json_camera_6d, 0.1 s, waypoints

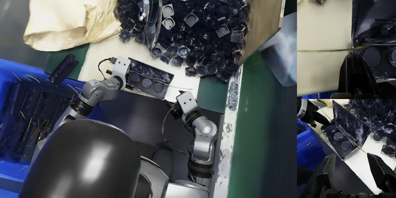R 89 -6 674, -47 -59 66, 84 -52 12, 56. L -86 -98 764, 25 -40 88, 92 37 -9, 2. Camera 757, -1 -23 -97
{"right": {"position": [0.089, -0.006, 0.674], "rotation": [-0.272, -0.610, -0.744, 0.842, -0.525, 0.123], "gripper": 0.056}, "left": {"position": [-0.086, -0.098, 0.764], "rotation": [0.291, -0.838, -0.461, 0.923, 0.372, -0.094], "gripper": 0.002}}

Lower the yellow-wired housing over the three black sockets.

{"right": {"position": [0.090, -0.007, 0.673], "rotation": [-0.274, -0.607, -0.746, 0.840, -0.529, 0.121], "gripper": 0.056}, "left": {"position": [-0.087, -0.094, 0.773], "rotation": [0.296, -0.839, -0.457, 0.922, 0.376, -0.091], "gripper": 0.000}}
